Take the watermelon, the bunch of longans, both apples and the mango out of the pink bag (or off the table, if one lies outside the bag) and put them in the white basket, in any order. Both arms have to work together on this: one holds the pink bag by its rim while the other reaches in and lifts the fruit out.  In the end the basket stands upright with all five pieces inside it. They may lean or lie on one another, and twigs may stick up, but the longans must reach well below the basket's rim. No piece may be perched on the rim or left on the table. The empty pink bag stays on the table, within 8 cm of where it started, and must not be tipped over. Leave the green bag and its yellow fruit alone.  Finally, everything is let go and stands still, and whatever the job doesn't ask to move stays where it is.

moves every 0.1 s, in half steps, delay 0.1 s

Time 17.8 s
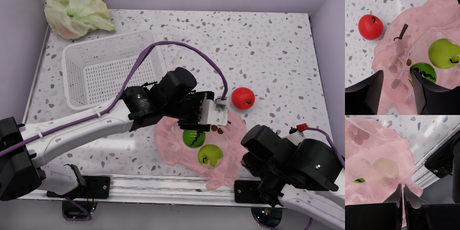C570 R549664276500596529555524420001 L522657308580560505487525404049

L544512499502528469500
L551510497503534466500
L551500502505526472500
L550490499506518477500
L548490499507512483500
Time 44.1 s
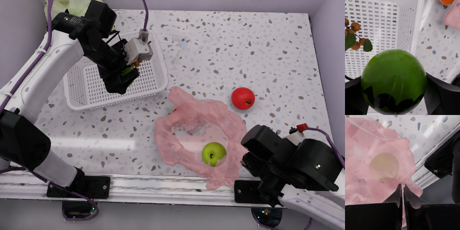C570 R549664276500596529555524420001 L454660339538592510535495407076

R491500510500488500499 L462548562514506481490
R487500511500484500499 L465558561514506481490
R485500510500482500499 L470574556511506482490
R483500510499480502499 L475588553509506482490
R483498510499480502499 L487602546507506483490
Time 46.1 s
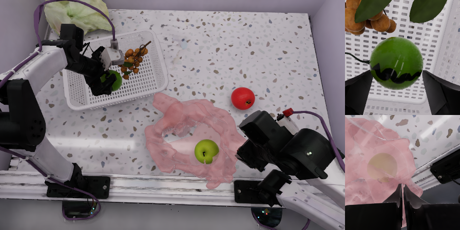C570 R545664281495596529570524432001 L436683351548586520539499408085

L493412481496516491500
L496422476492516492500
L499434475492516492500
L505448472490514491500
L510460472490512491500
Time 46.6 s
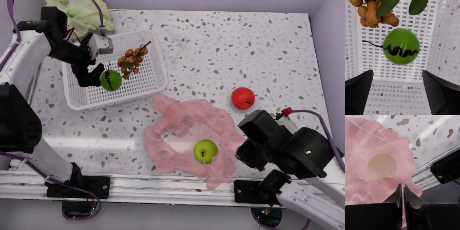C570 R545664281495596528570524433001 L432669351550585517534499406085

L513466475490512491500
L514472479492510492500
L512474485494510492500
L512478487494508492500
L511478489494508492500
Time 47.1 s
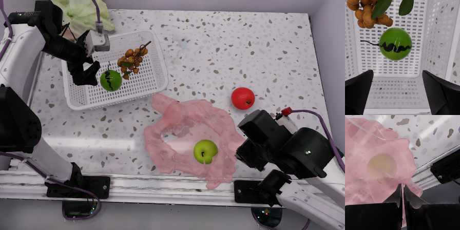C570 R545664281495596528570524433001 L433663349552585513530496405085

L511480489494506492500
L511488491494506492500
L510496492494504492500
L510500494494504492500
L509500498496504493500
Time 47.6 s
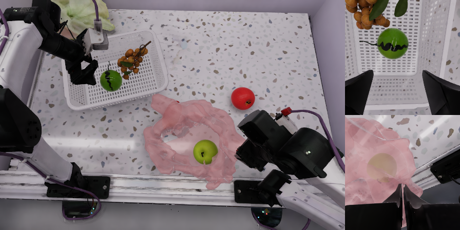C570 R545664281495596528570524433001 L433661348553584511528495404085

L509500498496504493500
L510500501498502493500
L508502500497502495500
L506504500
L504504499
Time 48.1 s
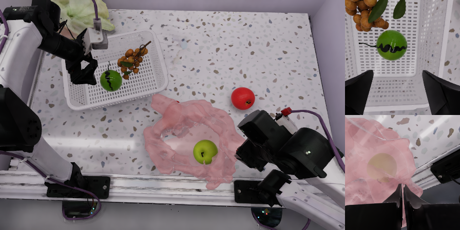C570 R544664281495596528570524433001 L434661348555583510527494404085

hold
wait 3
L522488489499504498500
L544478477499510496500
L564468464497514495500
L577458455496518493500
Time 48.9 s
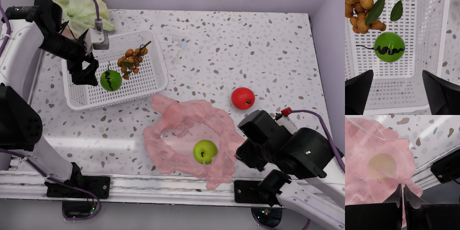C570 R544664281495596528570524433001 L438661346556582506524491403085

L581452447498518491500
L577446446498516491500
L578448442497516489500
L578452442494518490500
L578458442494518490500
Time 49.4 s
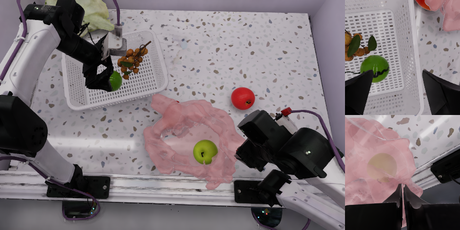C570 R544664281495596528570524433001 L453656338560580495508487401085

L578460442494520490500
L578462441493520488500
L578462441493520488500
L578466441494522486500
L578470441493522488500
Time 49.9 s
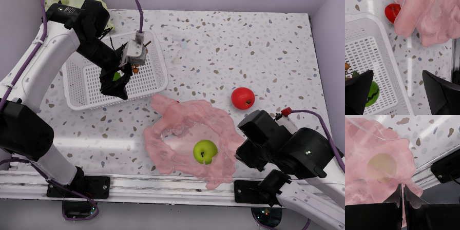C570 R544664281495596528570524433001 L468652329563576481492483402085

L580474441491524487500
L580478443491524487500
L581486445489524487500
L579496447487524488500
L581502447486524490500
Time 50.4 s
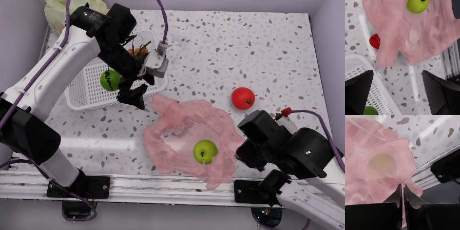C570 R544664281495596528570524433001 L484648318564570468472481406085

L581502447486524490500
L581502447489524489500
L581504447489524489500
L580508449489524489500
L582510452489524487500
